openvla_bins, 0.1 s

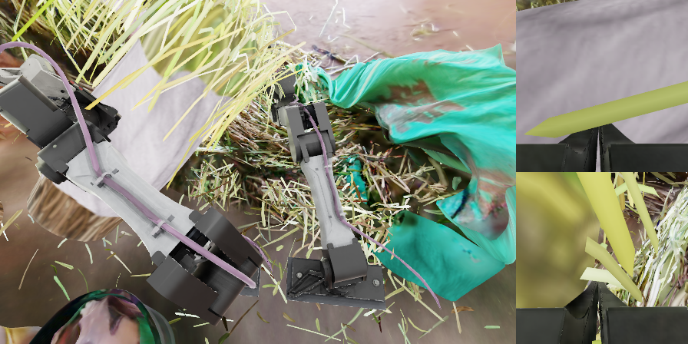R -98 -279 866, -93 -37 0, 4 -10 99, 0. L -308 -129 576, -22 -60 77, 79 -57 -23, 0. Camera 842, -4 -45 -89

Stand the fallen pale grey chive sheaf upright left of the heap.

128 128 128 128 128 128 0 128 128 128 128 128 128 0
